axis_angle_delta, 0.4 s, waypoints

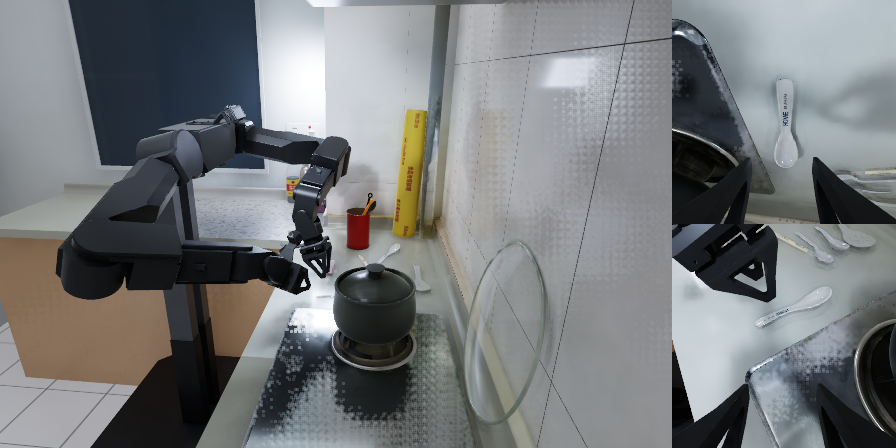R 318 -228 117, 37 67 -65, 88 -48 0, 49. L 361 -91 83, 33 -16 -93, 9 99 -14, 45. Camera 516 -1138 614, -11 93 -34, 99 11 0

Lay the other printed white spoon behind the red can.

right position: 0.0 0.0 0.0; gripper: 5.0
left position: 1.1 -0.6 -6.8; rotation: 0.89 0.36 0.26 1.1; gripper: 4.5
